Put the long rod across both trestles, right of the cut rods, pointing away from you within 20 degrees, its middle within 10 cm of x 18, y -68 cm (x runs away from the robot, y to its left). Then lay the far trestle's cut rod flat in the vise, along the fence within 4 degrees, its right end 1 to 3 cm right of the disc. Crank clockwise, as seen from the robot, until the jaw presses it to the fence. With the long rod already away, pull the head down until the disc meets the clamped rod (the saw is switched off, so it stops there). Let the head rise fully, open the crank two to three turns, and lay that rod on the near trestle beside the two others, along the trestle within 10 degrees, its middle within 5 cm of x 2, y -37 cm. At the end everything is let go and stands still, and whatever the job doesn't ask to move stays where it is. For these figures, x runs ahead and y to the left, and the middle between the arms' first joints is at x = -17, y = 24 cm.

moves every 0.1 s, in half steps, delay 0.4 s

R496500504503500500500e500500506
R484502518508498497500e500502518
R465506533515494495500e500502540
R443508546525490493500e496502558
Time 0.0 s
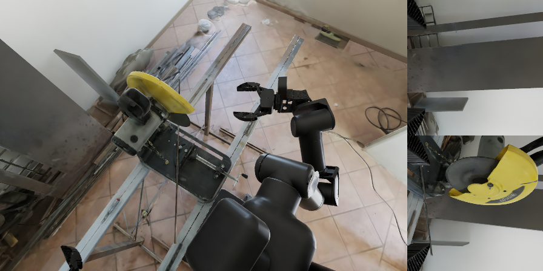C568 R526685361405525517517499599106e602701275 L379684228435524573575501566105e481712159

R425514551531486490500e493500571
R407518551536482486500e491494586
R389524546543478482500e487488593
R377532533548472479500e485482599
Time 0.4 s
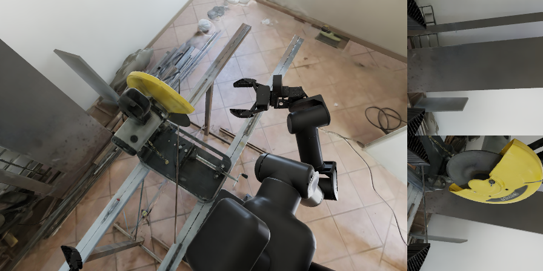C568 R521685367405526517515489598106e601701281 L379684228435524573575501566105e481712159

R370542514552468474500e482474599
R375558496555464471500e479468596
R385570479555456471500e479460593
R405588469553454467500e478454588
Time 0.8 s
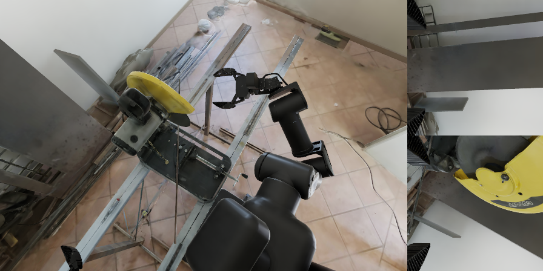C568 R502689378407533515500459591106e600699298 L379684228435524573575501566105e481712159

R430602462550454464500e479452578
R456608459546452466500e480450568
R485612463540454466500e484450558
R508606473533460465500e487454548
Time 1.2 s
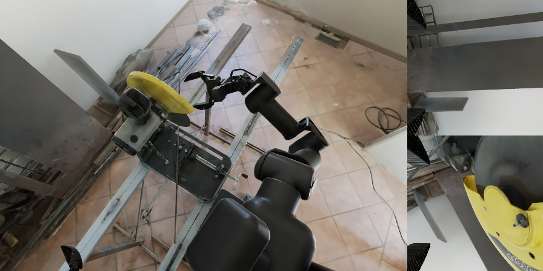C568 R478701377412547507466429561106e596692317 L379684228435524573575501566105e481712159

R521590479527468470500e489462536
R525566487519476479500e494472524
R519542493509486487500e495484514
R508518499502496494500e498494506
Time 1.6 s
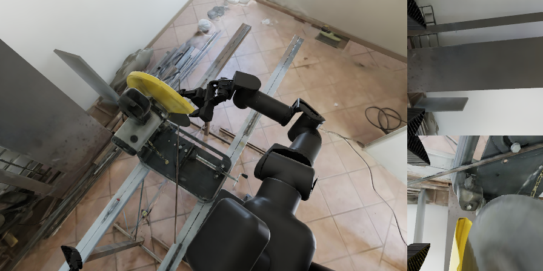C568 R470722369426567499434427519106e592683330 L379684228435524573575501566105e481712159

R503504500
hold
hold
hold
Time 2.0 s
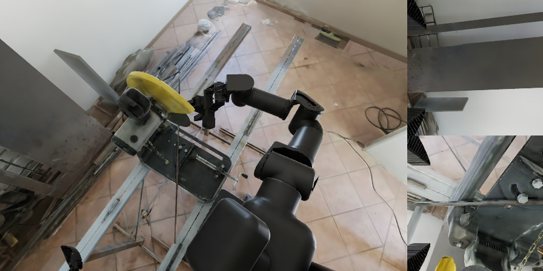C568 R474734367435576497424435501106e591677335 L379684228435524573575501566105e481712159

hold
R492510501500500500460
R484518500500500500460
R480524498500500500460
R480524498500500500460
R480524498500500500460
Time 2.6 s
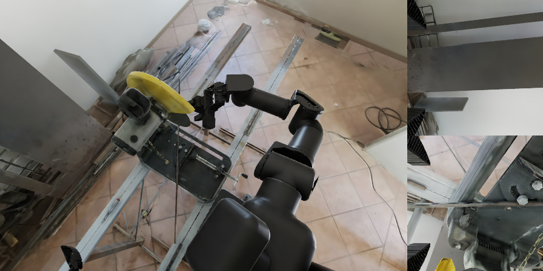C568 R474734367436576497424436501104e591677335 L379684228435524573575501566105e481712159

R480524498500500500465
R480524498500500500478
R487516497499500499490
R494506498499500499473
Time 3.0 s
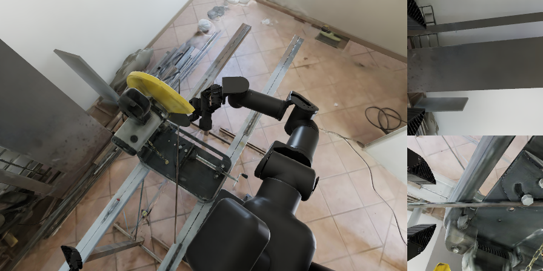C568 R471738367436576497424436501059e588679336 L379684228435524573575501566105e481712159

R499502499500500500475
R499502499500500500485
R500502497500500500492
R500502497500500500492
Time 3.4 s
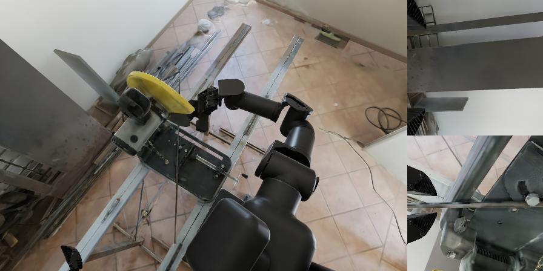C568 R467742367436577497423436501020e584682336 L379684228435524573575501566105e481712159

R500502497500500500492
R502502510
R501504523
R501504533
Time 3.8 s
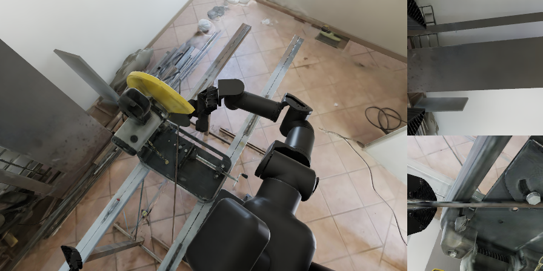C568 R467742367436577497423436501009e584682336 L379684228435524573575501566105e481712159

R502504537
R504504535
R503504532
R503504532
R505504534
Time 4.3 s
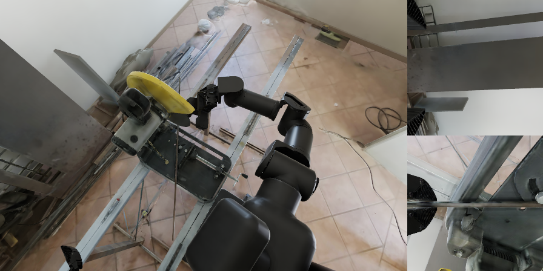C568 R467742371435576497424435500009e582682337 L379684228435524573575501566105e481712159

R505504537
R504504535
R504504535
R503504532
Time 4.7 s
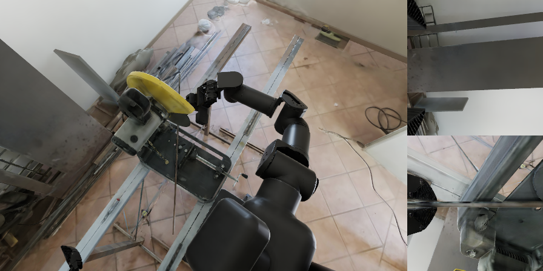C568 R467742376435576496424435500009e579681339 L379684228435524573575501566105e481712159

R503504532
R503504532
R502504534
R504504535
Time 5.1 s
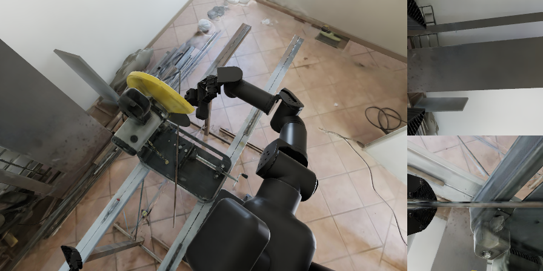C568 R467742382435576497424435500009e575680341 L379684228435524573575501566105e481712159

R504504535
R503504532
R501504520500500500514
R502502510500500500512
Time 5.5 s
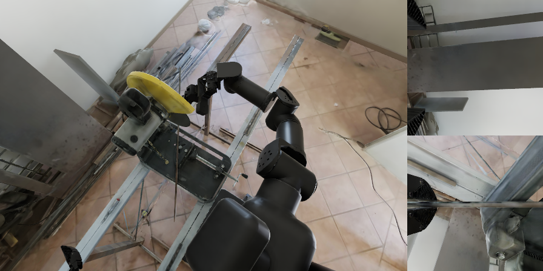C568 R467743388435576497424435500009e571679342 L379684228435524573575501566105e481712159

R502500504499500499509
hold
hold
hold
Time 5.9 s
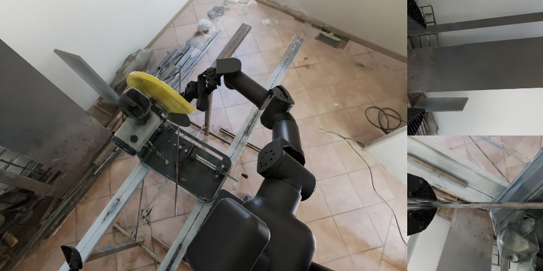C568 R467743392435576497424435500013e566678344 L379684228435524573575501566105e481712159

hold
R499498489
R500498476497498497500
R502500467494494498500
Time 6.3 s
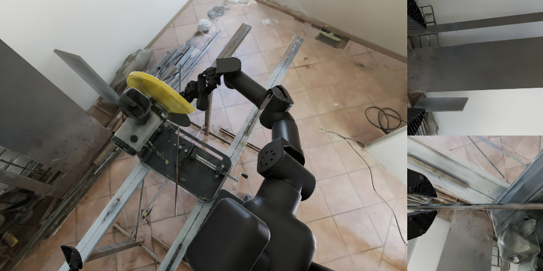C568 R468743393436577496423436501019e566678344 L379684228435524573575501566105e481712159

R501498472494494498500
R503500473496496496500
R500500473496496499500
R501500472494496498500
R501498472496496496500
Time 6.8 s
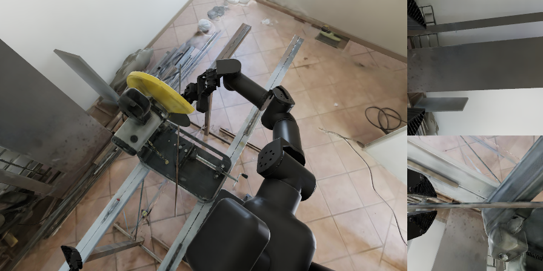C568 R467743388436577493423436501019e567679343 L379684228435524573575501566105e481712159

R498498472497494497500
R501500472494494498500
R501500472494496498500
R498500472494496498500
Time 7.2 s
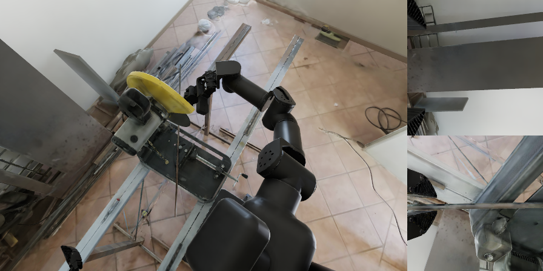C568 R468743382439578488421438501019e568679343 L379684228435524573575501566105e481712159

R500500470494496498500
R501500469494494498500
R501502469496494496500
R501502469496496496500
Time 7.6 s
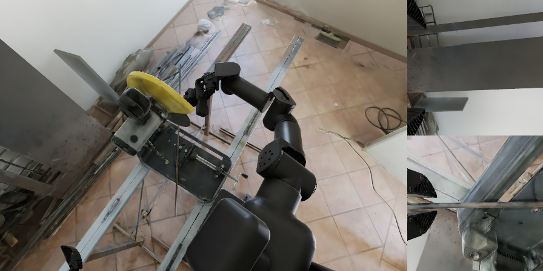C568 R468743377440578483420440501019e569680342 L379684228435524573575501566105e481712159

R499500467494496498500
R501502472494494498500
R500502484499496499481
R500500494500500500481
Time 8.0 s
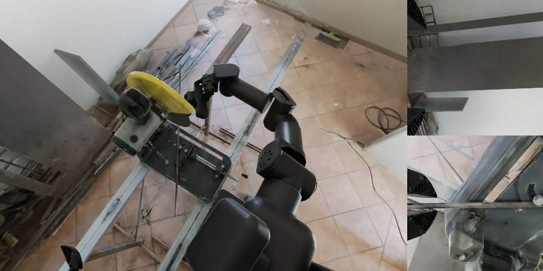C568 R468743371443579478419441501019e569680342 L379684228435524573575501566105e481712159

R501500499500500500488
R503502500500500500492
R501500501500500500492
R501500501500500500492
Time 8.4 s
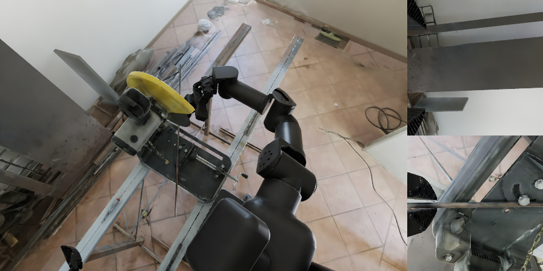C568 R468743366444579474418442501010e570681342 L379684228435524573575501566105e481712159

R501488501
R501476501
R497470500
R494466500
R494464500
R494462500
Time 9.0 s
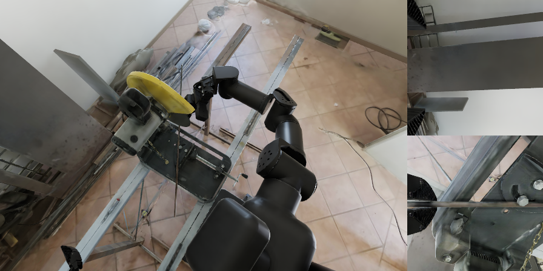C568 R468743366445579474418443501009e570681342 L379684228435524573575501566105e481712159

R494468500
R494468500
R494464500
R494462500
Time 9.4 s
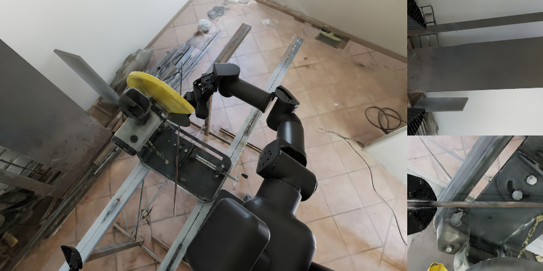C568 R468737366445579474418443501009e572679342 L379684228435524573575501566105e481712159

R496468502
R497480500
R494488500
R496490499
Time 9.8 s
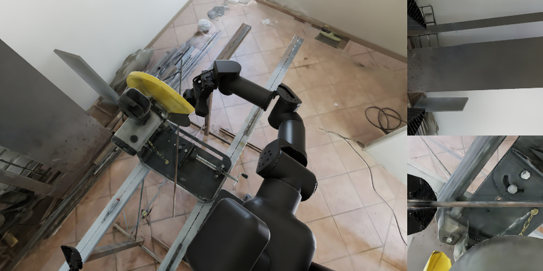C568 R468732366445579474418443501009e573677343 L379684228435524573575501566105e481712159

R494490500
R494490500
R494490500
R496494499
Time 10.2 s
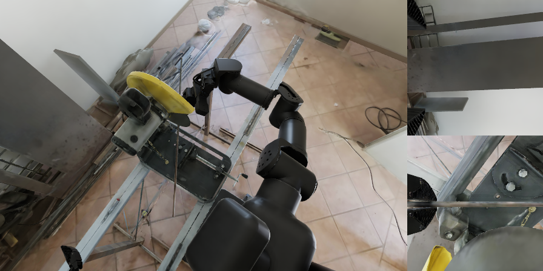C568 R469730366445579474418443501009e574676343 L379684228435524573575501566105e481712159

R496496499
hold
hold
hold
hold
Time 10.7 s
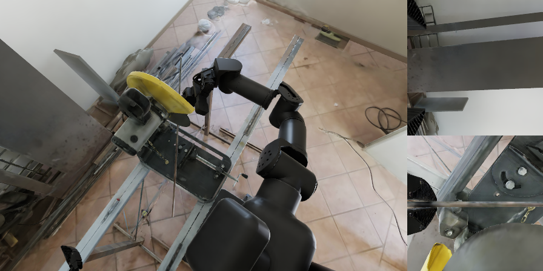C568 R468729366444579474418443501009e574676343 L379684228435524573575501566105e481712159

R503498503e500500500
R511498512499504499492e504500498
R524502527499508499492e512502495
R539504540497512497492e518504492
R556504552497518497492e525504490
R566502561497522497492e533504487
R582504570496524496492e535502485
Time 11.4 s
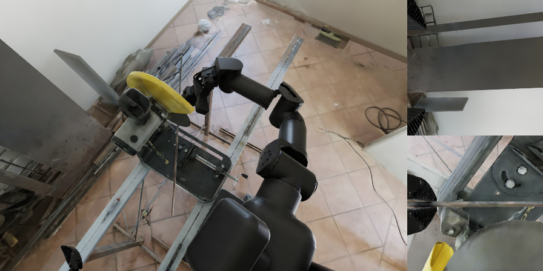C568 R468728366444579474418442501009e574676343 L379684228435524573575501566105e481712159

R595502574496526496492e539500483
R611500577497528495492e543498482
R624496578498528493492e547496480
R634490578498530493492e548490479
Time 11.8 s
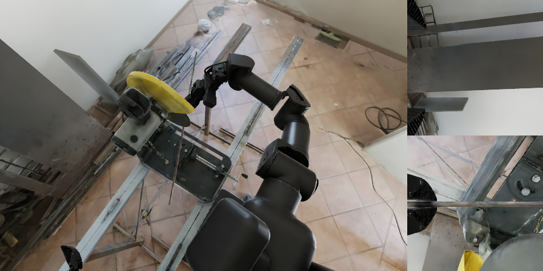C568 R480728378442579480419444514009e580677341 L379684228435524573575501566105e481712159

R643484576500532494492e551486478
R652480570501532493492e552484477
R657474561501532493492e551480476
R655466554501530493492e550476477
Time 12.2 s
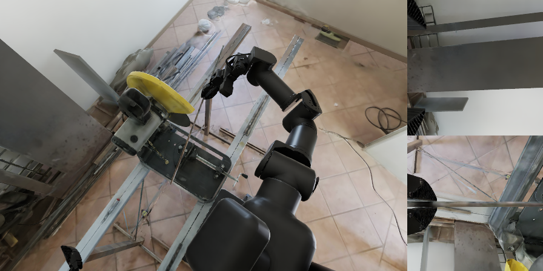C568 R502727393442581490421447530009e588676337 L379684228435524573575501566105e481712159

R653460547504528493492e544472480
R646454541505526491492e541470480
R635450531505524491492e537468482
R622450525505520494492e533470484
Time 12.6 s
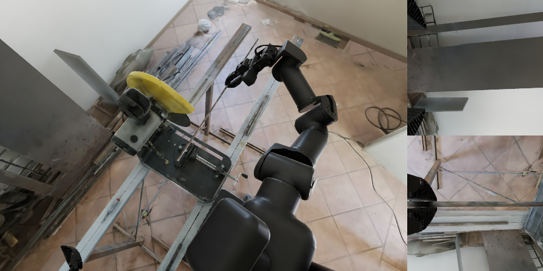C568 R528723406444583501426449545009e597674333 L379684228435524573575501566105e481712159

R607452518505518494492e528470487
R592456514504516493492e523474489
R571462510504512496492e518478492
R550472507503508497492e512482495
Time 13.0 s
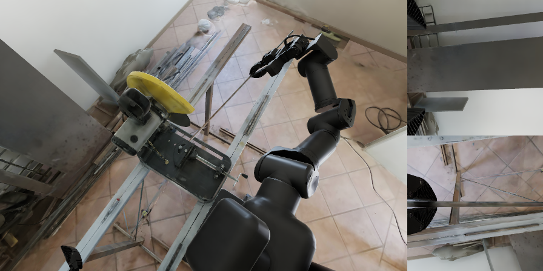C568 R560712415450585515434451557009e606667329 L379684228435524573575501566105e481712159

R530484502e508490497
R514494502e504496498
R504498501
hold
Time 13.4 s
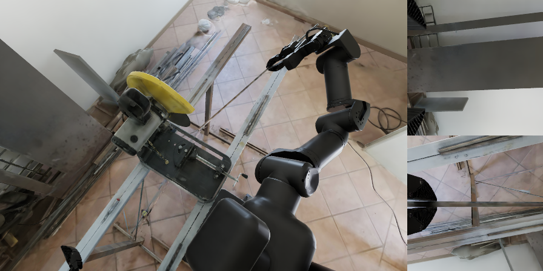C568 R577703417454586523439451562009e611663326 L379684228435524573575501566105e481712159

hold
hold
R499502501500502500492e503502497
R492508509499508504492e499506499
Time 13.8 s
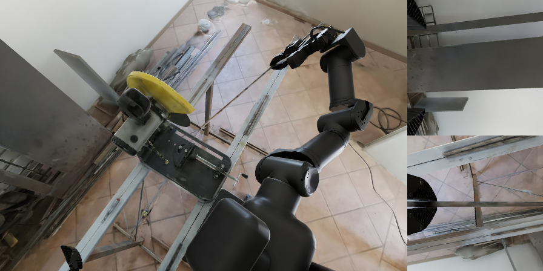C568 R579702418455586523439452563009e611662326 L379684228435524573575501566105e481712159

R481518518496514510492e494512500
R472530529494518513492e490516505
R466538539494522516492e486518507
R463546548494528516492e483522507
R465554555493534517492e482526505
R467562559494538516492e481528507
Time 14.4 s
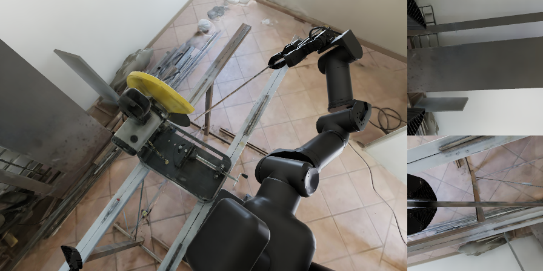C568 R577704421452584526447449568009e611663326 L379684228435524573575501566105e481712159

R473570564495540514492e476528509
R477576562496542510492e474528509
R488578562498544506492e472528510
R493578556501542501492e469528510
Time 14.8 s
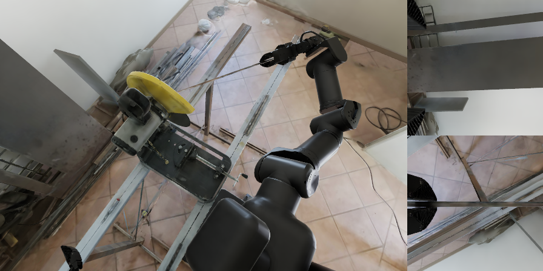C568 R570713432449579534471447580009e607667328 L379684228435524573575501566105e481712159

R502576552503540497492e468526512
R507572544504538493492e467522513
R515564537506538490492e468520512
R519556527506534487492e469518510
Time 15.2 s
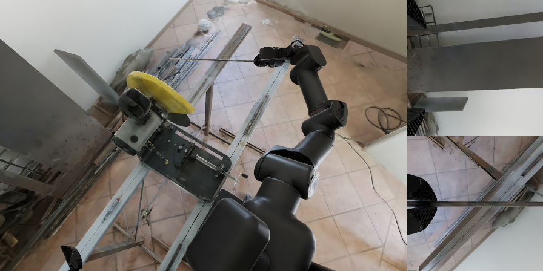C568 R568728447458576550503447584009e602673330 L379684228435524573575501566105e481712159

R518546522508528485492e469516510
R518532516508524485492e472512510
R520526510505522486492e476510509
R517516507505516486492e481508507
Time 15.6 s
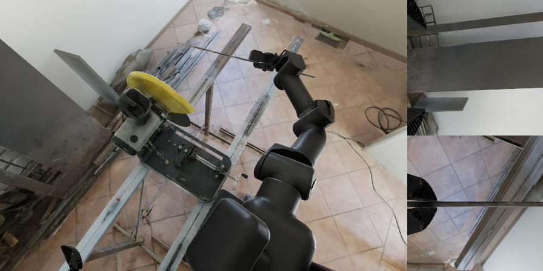C568 R572741455476575561523443579009e597677331 L379684228435524573575501566105e481712159

R512508505505510488492e486506504
R506504502504506493492e493504502
Re497502500
R496498502
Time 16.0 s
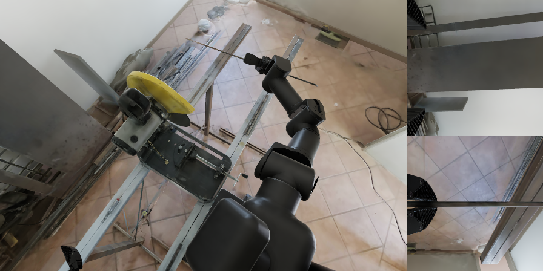C568 R578749459499573568533436570009e591680333 L379684228435524573575501566105e481712159

R496498502
R496498502
R497496503
hold
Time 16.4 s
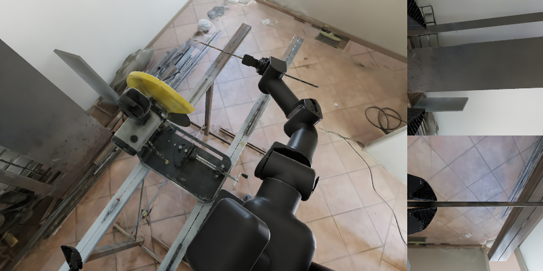C568 R580750459505572569533434567009e589681334 L379684228435524573575501566105e481712159

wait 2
R499510501
R500522500
R503534497
R504536496
R503526497
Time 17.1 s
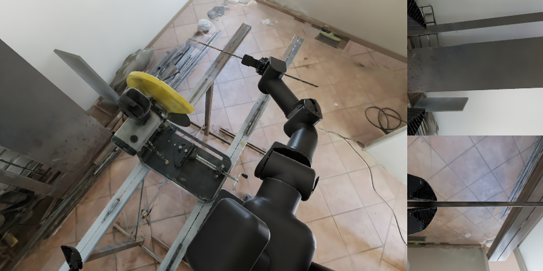C568 R579750460505572570533433567009e589681334 L379684228435524573575501566105e481712159

R504518498
R504514498
R503514497
R503516497
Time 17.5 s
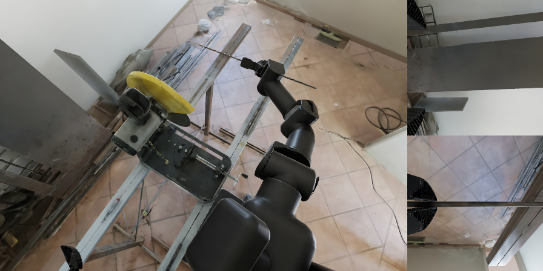C568 R579755460505572570532433567009e586682334 L379684228435524573575501566105e481712159

R503510497500500500522
R503508497499500501522
R503508497497502500518
R507508495497502500507
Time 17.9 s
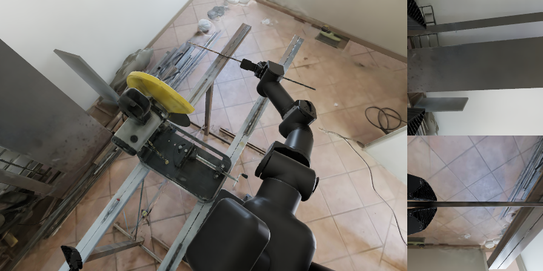C568 R579757460505572570532433567009e585683335 L379684228435524573575501566105e481712159

R505508494
R507510493
R502506494
R501506496
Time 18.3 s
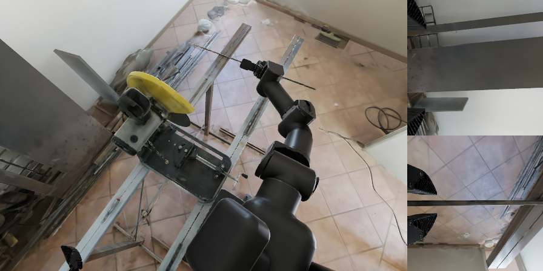C568 R579757460504571570532432566028e584683335 L379684228435524573575501566105e481712159

R500492497
R500478497
R499468499
R499466501
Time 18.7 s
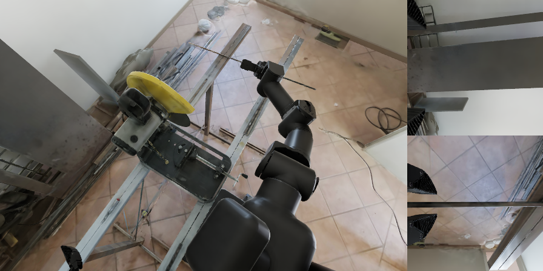C568 R580758460505572570532433567029e585683335 L379684228435524573575501566105e481712159

R499468499
R499468499
R500472500
R500470500
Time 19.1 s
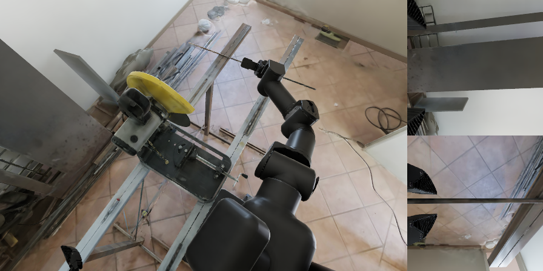C568 R580755459505572569533433567029e587682334 L379684228435524573575501566105e481712159

R500470497
R499468499
R499468499
R499466499
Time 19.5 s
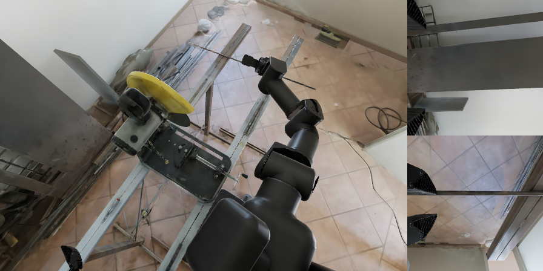C568 R579749459505572569533433567029e590681333 L379684228435524573575501566105e481712159

R500466500
R500472500
R499484501
R499494501
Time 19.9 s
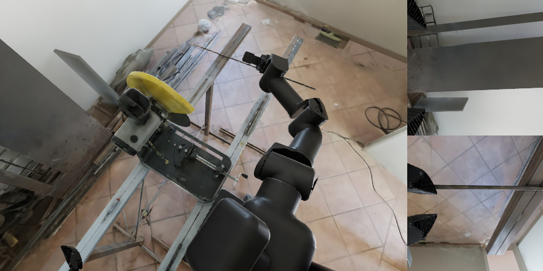C568 R580743458505572569533434567029e593679333 L379684228435524573575501566105e481712159

hold
hold
R489500501500496500500e497502500
R455508500496488502500e489504504
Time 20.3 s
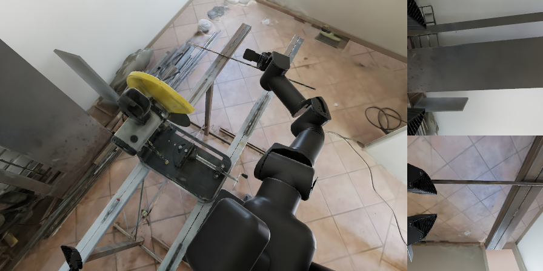C568 R579739458504572569533433567029e594678333 L379684228435524573575501566105e481712159

R409518497493476505500e479510508
R370524489490462505500e468514512
R341528477486452504500e458516514
R322528463483444501500e449514519
R311522448483438498500e442510523
